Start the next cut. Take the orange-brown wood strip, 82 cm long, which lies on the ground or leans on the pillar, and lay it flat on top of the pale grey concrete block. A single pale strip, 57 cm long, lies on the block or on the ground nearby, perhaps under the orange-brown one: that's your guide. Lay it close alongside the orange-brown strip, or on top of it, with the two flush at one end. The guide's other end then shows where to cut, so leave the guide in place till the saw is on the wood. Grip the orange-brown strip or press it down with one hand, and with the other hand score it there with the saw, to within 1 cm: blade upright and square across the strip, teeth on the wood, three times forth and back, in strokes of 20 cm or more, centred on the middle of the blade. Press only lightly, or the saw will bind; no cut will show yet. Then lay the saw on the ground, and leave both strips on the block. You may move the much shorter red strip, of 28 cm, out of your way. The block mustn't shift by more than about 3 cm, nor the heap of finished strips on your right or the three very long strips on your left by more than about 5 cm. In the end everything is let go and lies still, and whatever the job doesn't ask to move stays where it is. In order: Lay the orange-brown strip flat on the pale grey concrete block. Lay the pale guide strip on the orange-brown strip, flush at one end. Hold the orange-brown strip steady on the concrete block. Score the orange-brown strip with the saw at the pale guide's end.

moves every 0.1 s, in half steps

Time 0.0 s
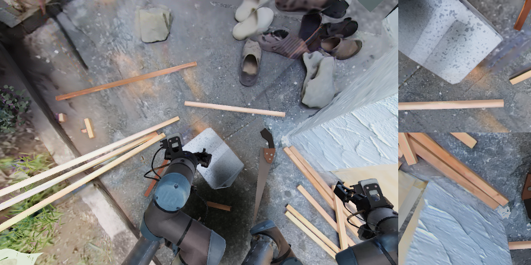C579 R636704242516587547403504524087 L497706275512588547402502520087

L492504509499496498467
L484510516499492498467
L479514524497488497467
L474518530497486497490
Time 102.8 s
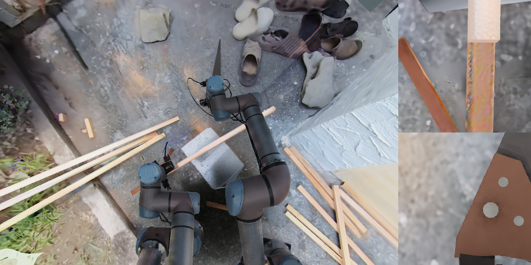C579 R522810351500600502598500520030 L460786253500600500551500414022

R501504497500500500518 L500498500500500500533
R501502497500500500518 L500498500500500500533
R500502500500500500518 L500498500500500500533
R500500500500500500518 L500498500500500500533
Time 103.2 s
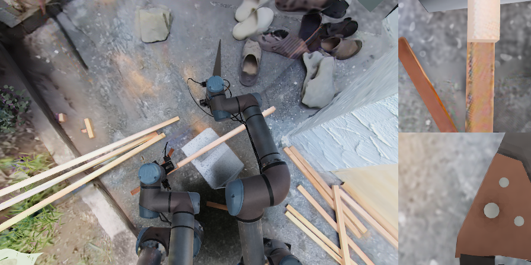C579 R522811351500600502598500520040 L460786253500600500551500414030

R500498500500500500515 L500498500500500500532
L501500502500500500518
R500486500 L501488502
R500476500 L501476502
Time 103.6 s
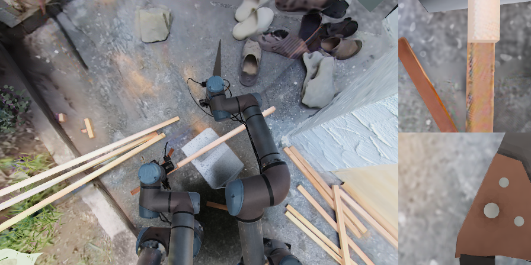C579 R522811351500600502598500520048 L460785253500600500551500414055

R500464500 L500466500
R501452502 L500458500
R501448502 L500454500
R501446502 L500452500
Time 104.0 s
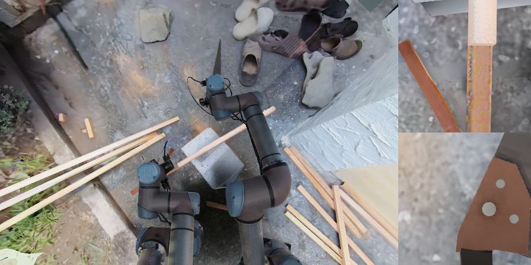C579 R522807350500600502598500520048 L460781253500600500551500414055

R500446500 L500450500
R500452500 L500456500
R500452500 L500456500
R501452502 L500456500
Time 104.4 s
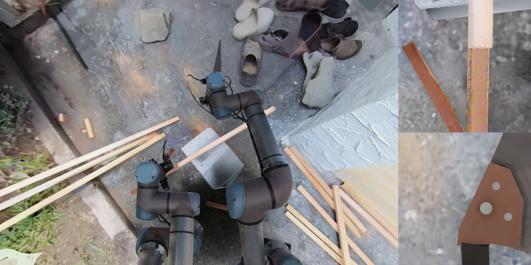C579 R522801350500600502598500520048 L460775253500600500551500414055

R501450502 L500456500
R501448502 L500454500
R501446502 L499452498
R500446500 L499452498
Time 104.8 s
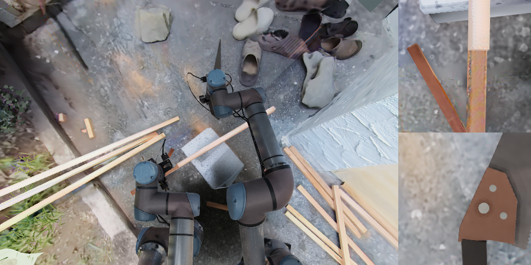C579 R522795351500600502598500520048 L460770253500600500551500414055

R500446500 L499450498
R500452500 L500456500
R500464500 L500468500
R501474502 L500480500
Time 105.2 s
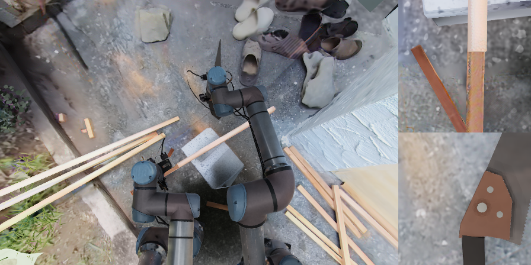C579 R522790350500600502598500520048 L460764253500600500551500414055

R501484502 L500490500
R501490502
R500492500
R500494500
